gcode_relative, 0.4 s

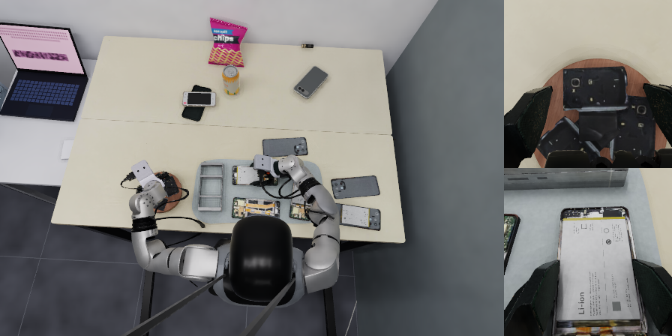R 316 37 17, -6 78 -62, 100 6 -2, 63. L 257 370 48, 45 36 -82, 61 -79 -1, 81. Camera -22 26 1009, 34 1 -94, 7 -100 1

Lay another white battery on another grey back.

T1 G91 G1 X8.8 Y-9.8 Z17.5 A-0.4 B0.1 C-4.1 S50.8
T2 G91 G1 X-1.5 Y0.0 Z2.0 A-0.1 B0.1 C0.0 S81.8
